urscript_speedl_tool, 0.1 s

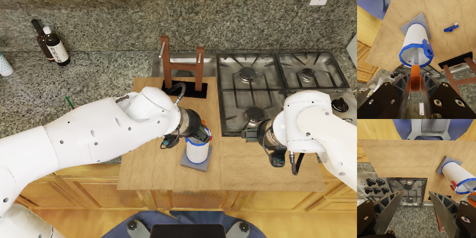R 221 633 374, 1 91 42, -100 1 1, 59. L 51 656 424, 42 80 42, -70 0 71, 12. Camera 877, -2 82 57, 100 3 0

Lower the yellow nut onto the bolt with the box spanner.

speedl(in_tool([0.000, 0.000, 0.000, 0.00, 0.00, 0.00]), a=5) # right
rq_move(76) # right
speedl(in_tool([0.005, -0.005, -0.002, 0.34, -0.02, 0.53]), a=5) # left
rq_move(255) # left
